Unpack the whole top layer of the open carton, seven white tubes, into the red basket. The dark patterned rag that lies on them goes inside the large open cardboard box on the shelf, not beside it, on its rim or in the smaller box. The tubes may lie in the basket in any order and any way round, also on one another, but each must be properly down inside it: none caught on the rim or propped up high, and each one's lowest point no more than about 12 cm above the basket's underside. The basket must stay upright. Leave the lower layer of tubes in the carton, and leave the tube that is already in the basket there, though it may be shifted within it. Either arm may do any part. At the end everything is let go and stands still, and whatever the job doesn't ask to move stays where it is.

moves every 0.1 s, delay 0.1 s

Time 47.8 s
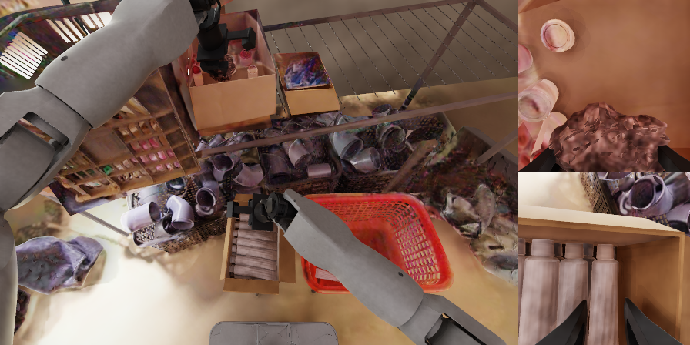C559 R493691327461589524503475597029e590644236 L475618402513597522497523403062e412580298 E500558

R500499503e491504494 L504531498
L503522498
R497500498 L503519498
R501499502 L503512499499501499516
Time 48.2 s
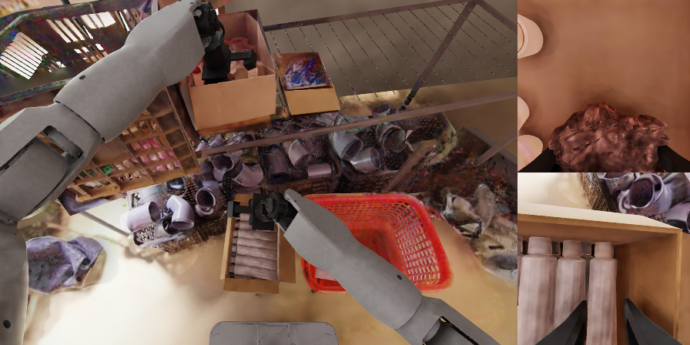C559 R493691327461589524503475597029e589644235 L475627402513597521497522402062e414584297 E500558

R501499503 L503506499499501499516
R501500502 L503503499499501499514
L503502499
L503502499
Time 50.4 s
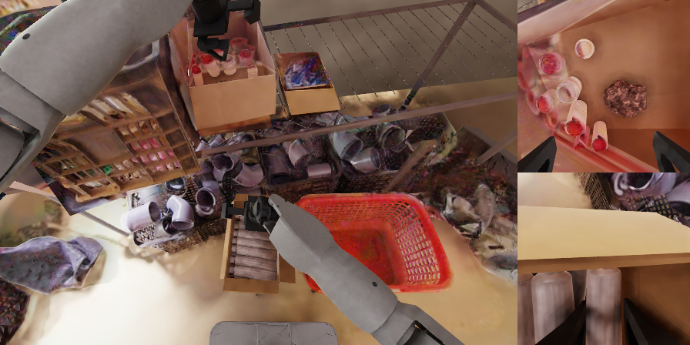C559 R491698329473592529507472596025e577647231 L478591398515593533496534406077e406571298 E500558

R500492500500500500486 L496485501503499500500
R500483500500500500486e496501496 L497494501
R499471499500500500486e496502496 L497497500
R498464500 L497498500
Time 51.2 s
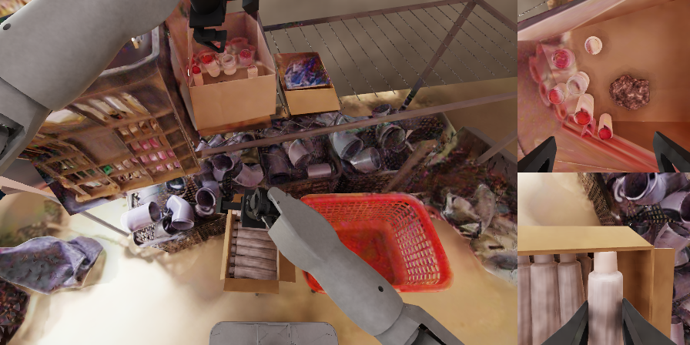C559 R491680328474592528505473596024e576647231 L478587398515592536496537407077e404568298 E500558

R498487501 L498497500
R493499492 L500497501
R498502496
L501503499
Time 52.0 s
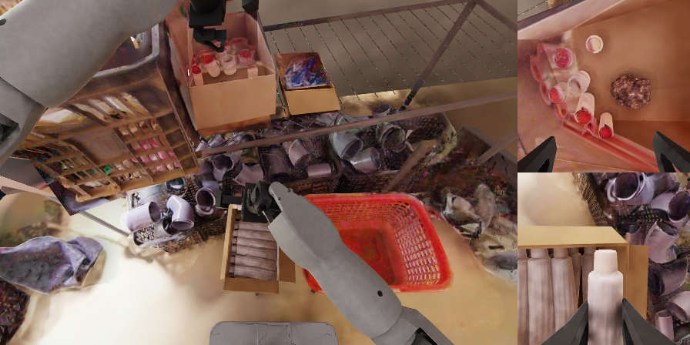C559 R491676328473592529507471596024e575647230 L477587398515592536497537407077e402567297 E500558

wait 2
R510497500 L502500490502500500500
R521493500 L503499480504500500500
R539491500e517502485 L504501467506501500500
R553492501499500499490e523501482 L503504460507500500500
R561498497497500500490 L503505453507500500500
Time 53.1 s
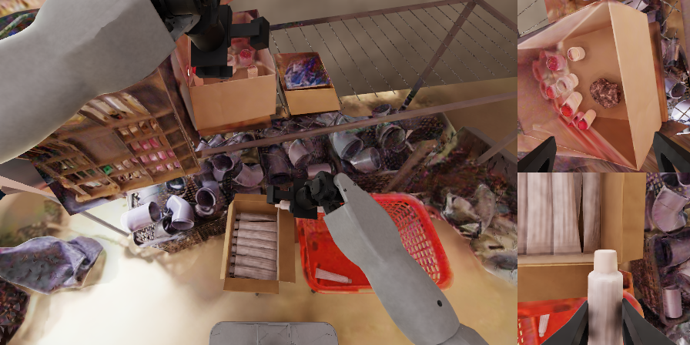C559 R530673328470593521505480598024e595645223 L482584368515581556497557418077e387573282 E500558

R567508499493499499490 L488518452508499500500
R567510500493499500490e548482499 L479525453507498501500
R568514499493499499490e550479500 L474528453508498501500e479543442
R571522501493498498490e545479499 L465532451510497501500e472537429
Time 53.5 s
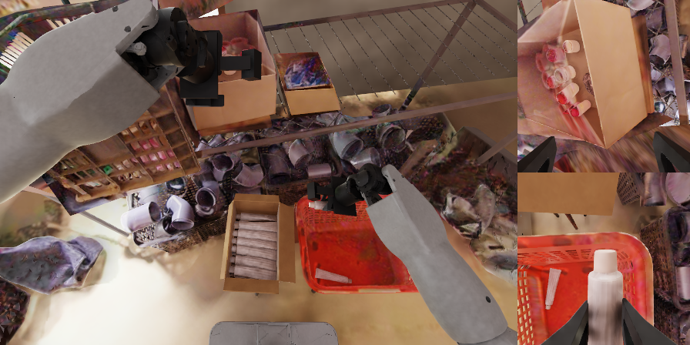C559 R553677326468594509502491600024e609640222 L478587357515576564498565424077e380582271 E500558

R571527504495500497490 L456537447511496501500e464531414
R558539503495500498490 L447541446512495501500e459524401
R546549499495500499490 L441544442513495501500e455515389
R532558497496500499490e505497502 L435548438514495502500e452503376
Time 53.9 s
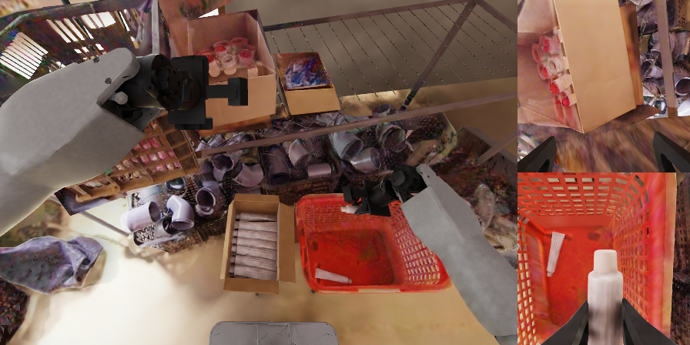C559 R578690329470595503500497600024e620635222 L471592350514571569501569428077e376588259 E500558

R526562498497500498490e500499505 L429551433515495502500e449489365
R517564498497499497490 L426553429516495503500e447476359
R512562503 L422555426517495503500e446461353
R502561506501501498490 L424553426517495504500e449454356
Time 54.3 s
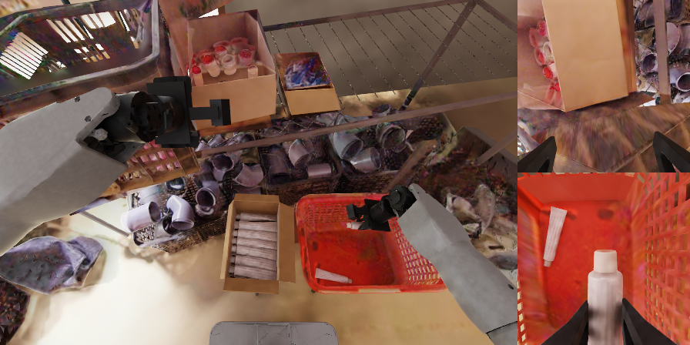C559 R588718326474596499500501600024e617636223 L463597345512568573504573431077e371590246 E500558

R497563503 L426552425517496504500e452450358
R497565502499500499490 L434546429515497504500e457451369
R500564503499500498490 L440542433514498505500e461453379
R500558506 L447538437513499505500e465455389
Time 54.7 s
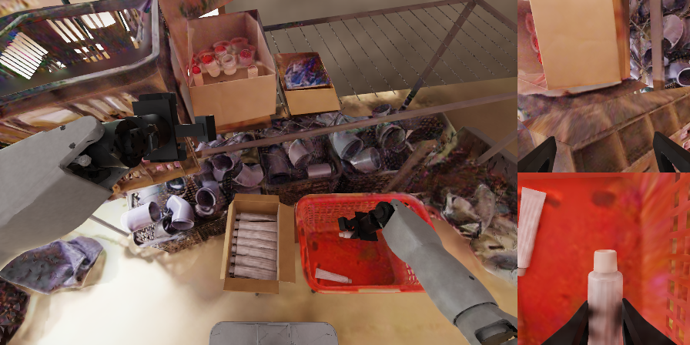C559 R588745325476597499500501600024e607640231 L456602341511565575507575434077e367591235 E500558

R498554506501501499490 L453533441512499505500e469457398
R497543506 L459530445511500505500e473461407
R496533506500500499490 L465528449510501505500e477464416
R497523506 L470526452508501505500e480469424
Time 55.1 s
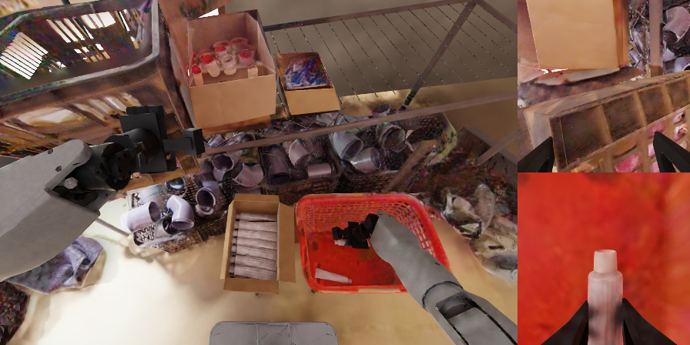C559 R588764325477597499501501600024e596640242 L451603338509560579507579439077e364589226 E500558

R497516509 L475524456507501504500e484473432
R497507507501500500514 L479523460505501504500e486475441
R497500506500500500510 L483522463503502503500e488478449
R498498505501500500507 L487520468502502503500e490480457
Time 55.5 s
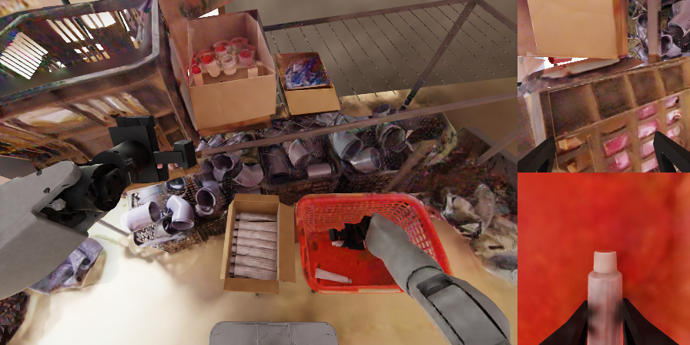C559 R587768327477597500501500600033e590639250 L447607333508559580507580440078e362587218 E500558

L490513476503502503500e492482466
L494510480503502502500e493485474
L496511484e495489481
L498509488e497493487
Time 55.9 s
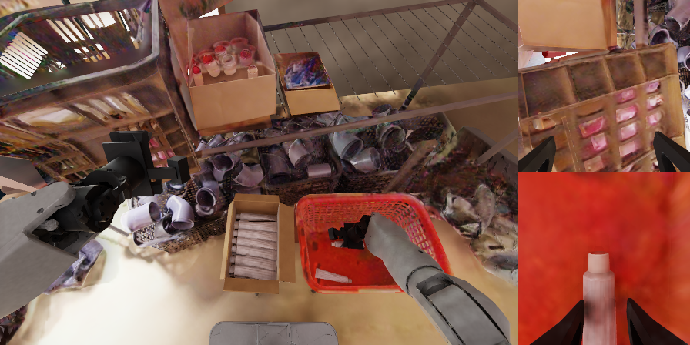C559 R587768327477597500501500600033e590639250 L444608329507556583505583444078e361584211 E500558

L500508492
L501505496
L501502499
hold
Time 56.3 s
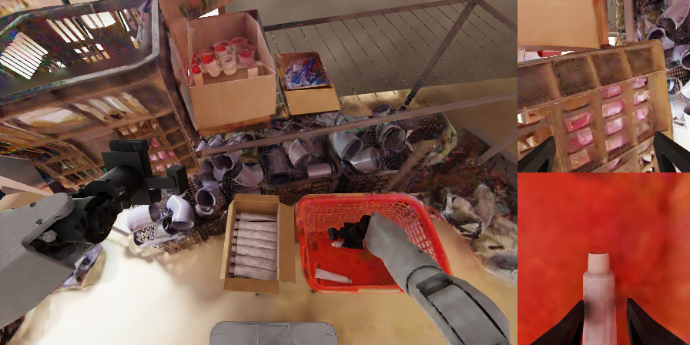C559 R587768327477597500501500600033e591639248 L444610327508557582504582443078e360583209 E500558

hold
R500489500
R500479500
R501466498
R506459493498500501500
R505448492
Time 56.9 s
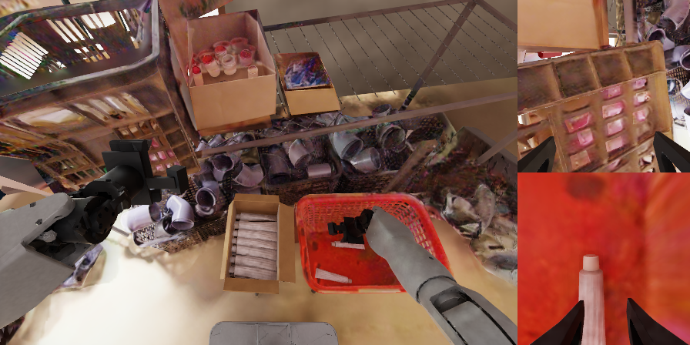C559 R585755329476597500500500600033e598640240 L444610327508557582504582443078e360583209 E500558

R504440496499500502500
R501436498499500502500
R502436497499500502500
R500436497499499502500
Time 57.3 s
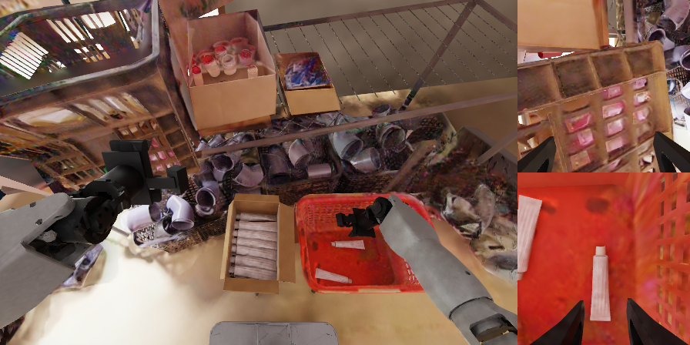C559 R585729329473596498501502600033e610638229 L444610327508557582504582443078e360583209 E500558

R500437497499499502500
R496438497499500502500
R492437497499500502500
R482440496499500503500e521488497
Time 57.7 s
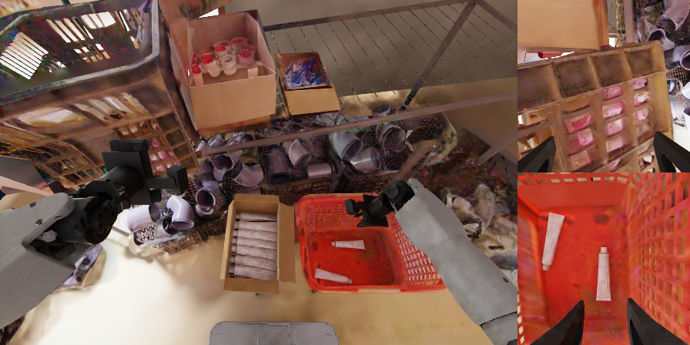C559 R583703328470595497501503600033e619635225 L444610327508557582504582443078e360583209 E500558

R475443496500500503500e518489501
R465450495501500502500
R456455496502500503500
R443465495502500503500
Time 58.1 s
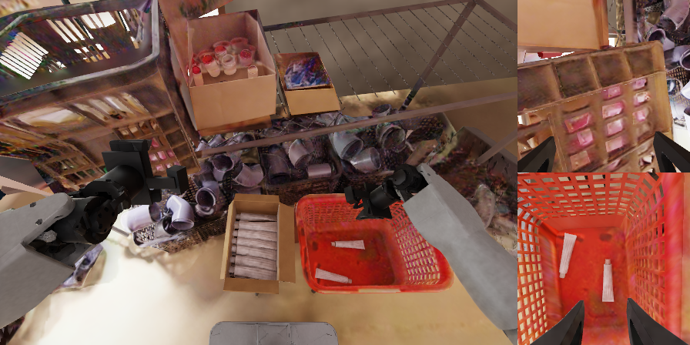C559 R571683326467594498503503600033e623633225 L444610327508557582504582443078e360583209 E500558

R437473494502500503500e491503512
R433482494503500504500e488505514
R436485497504500503500
R438487499504501502500
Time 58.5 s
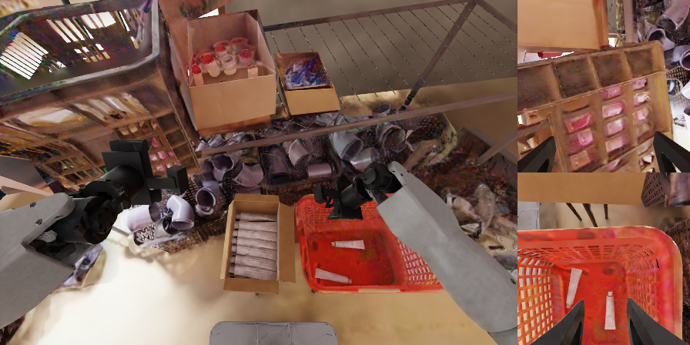C559 R546676324465593502504499600033e617635228 L444610327508557582504582443078e360583209 E500558

R431489496503501503500
R429490494503500504500
R431490496504501503500
R434494497503501503500
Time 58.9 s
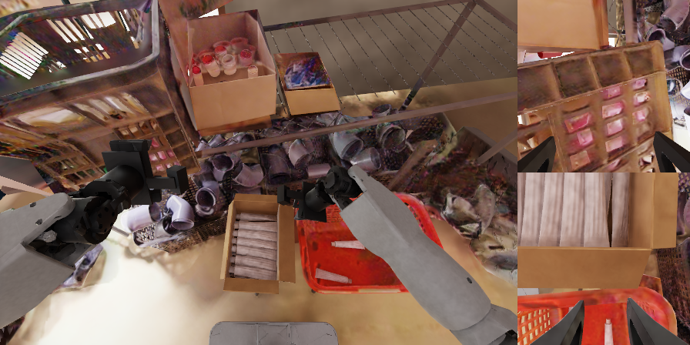C559 R520674322463593507506495600033e604641232 L444610327508557582504582443078e360583209 E500558

R435498497503500503500
R446514498502500502500
R455528498e452513489
R469536499e457512484
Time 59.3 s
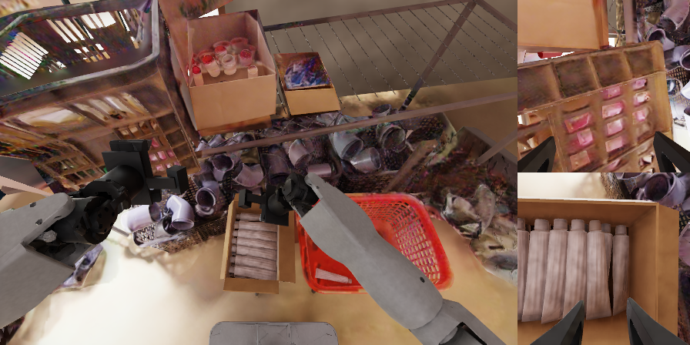C559 R499677322461591511506490599033e588645233 L444610327508557582504582443078e360583209 E500558

R475540496
R483533493
R491522495
R497511499
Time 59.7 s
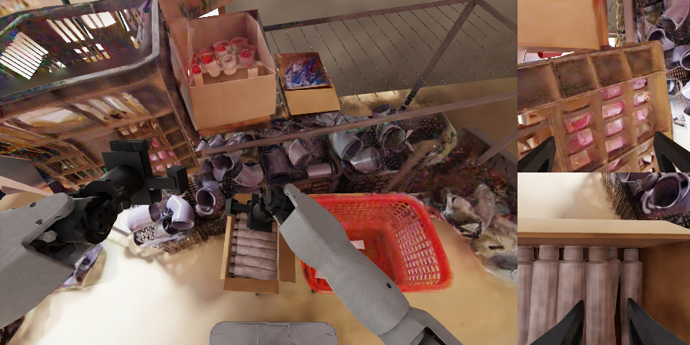C559 R492690321461591510506492599033e578647229 L444610327508557582504582443078e360583209 E500558

R499503500e493502494
Re495502495
R497500497
R497501495
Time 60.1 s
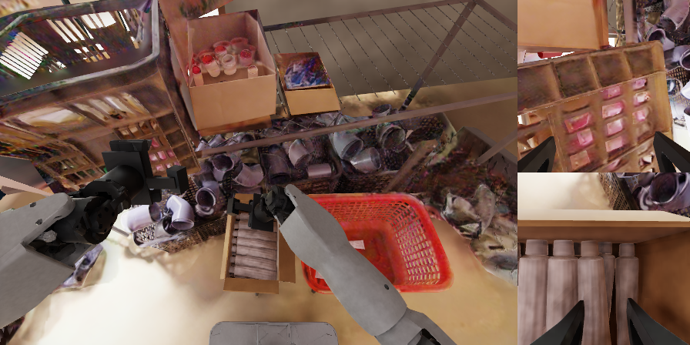C559 R493691323461591511507491599033e577648228 L444610327508557582504582443078e360583209 E500558

R497501496
R499501497
hold
hold
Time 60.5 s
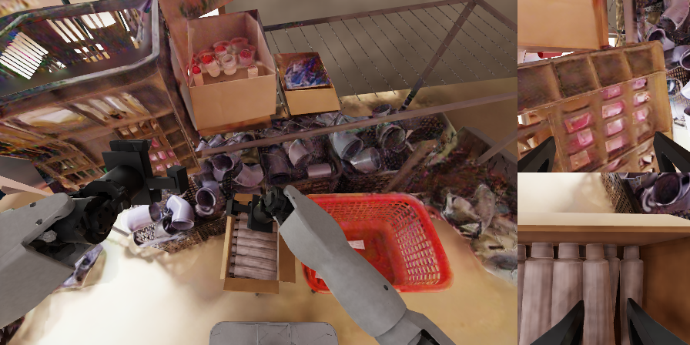C559 R492691322461591510506492599033e576648228 L444610327508557582504582443078e360583209 E500558

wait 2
R497504500500498501500
R495508500500496501500
R495510502
R496511504501498499500
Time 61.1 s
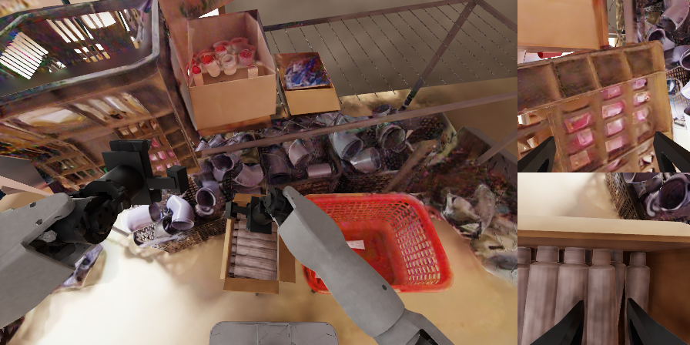C559 R491694321459591508503493600033e576648228 L444610327508557582504582443078e360583209 E500558

R497510505
R498511505
R499511504500501499500e492501499
R500510503e492501499
